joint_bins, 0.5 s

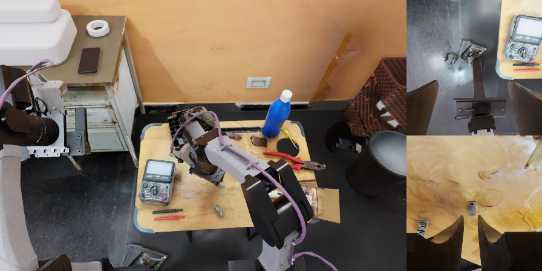R joints 29 108 72 -54 1 -29, 277 -97 31, 2 0 -100, 85 -53 2, 17. L joints 10 87 111 -88 6 9, 278 267 304, 46 -3 -89, -1 -100 3, 87. Camera -7 -30 847, 49 -3 -87, -5 -100 1

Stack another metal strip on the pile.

128 130 127 130 128 128 48 128 128 128 128 128 128 255
